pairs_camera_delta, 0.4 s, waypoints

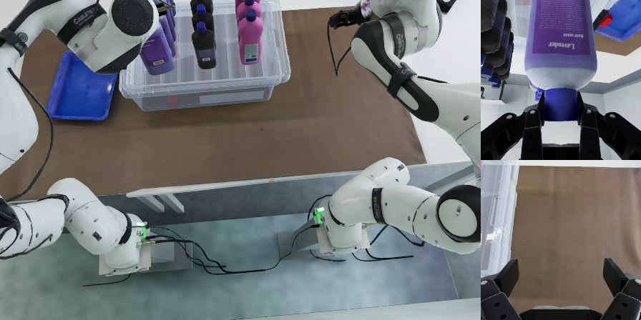R 326 -407 928, -7 -16 98, 99 -11 5, 88. L -270 -388 832, -25 -40 88, -93 34 -11, 38. Camera 1110, -1 -35 -94

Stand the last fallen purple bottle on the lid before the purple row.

R: position x=+0 y=+0 z=+0 rotation rx=+0.9 ry=-0.1 rz=+0.1 | L: position x=-10 y=-18 z=+23 rotation rx=+1.4 ry=+4.4 rz=+13.7 grip=-38
